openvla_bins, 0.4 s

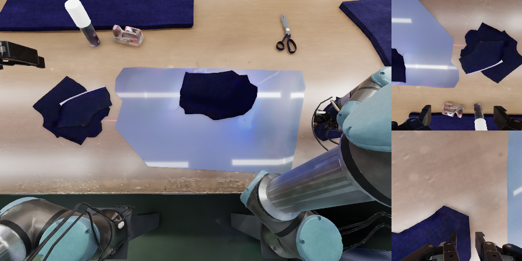R 515 -18 791, 0 38 93, -95 -30 12, 30. L -378 -146 418, 1 -14 99, -100 3 1, 87. Camera 756, 0 -38 -93

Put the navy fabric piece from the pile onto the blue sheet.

142 136 115 128 159 204 87 128 128 128 128 128 128 255
